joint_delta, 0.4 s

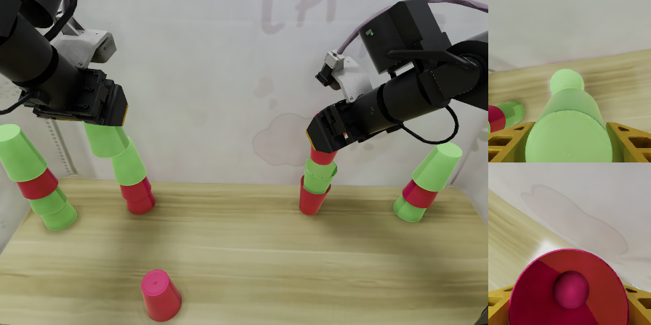R joints 32 78 70 -44 1 1, 311 -120 220, 54 32 -78, 51 -86 0, 59. L joints -12 76 85 -70 0 0, 297 247 268, 48 -11 -87, -21 -98 0, 47. Camera -84 56 544, 70 -6 -71, -6 -100 2

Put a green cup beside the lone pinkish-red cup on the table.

R500500500500500500488 L459351349499486473490
